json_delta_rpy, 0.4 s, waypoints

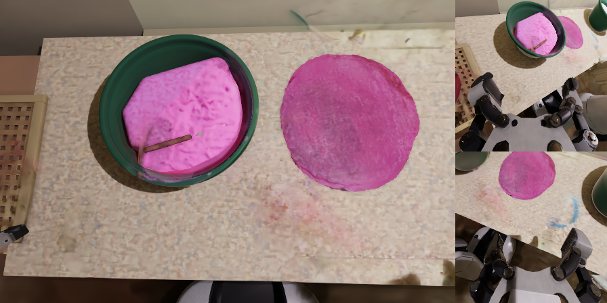R 251 -449 227, 73 29 -62, 38 -92 2, 120. L 344 415 294, 66 -52 -54, -43 -85 30, 120. Camera 298 -1 854, 25 6 -97, 1 -100 -6

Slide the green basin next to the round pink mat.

{"left": {"position": {"x": 128.5, "y": -36.7, "z": -34.9}, "rotation": {"roll": -7.5, "pitch": 16.6, "yaw": 8.1}}}
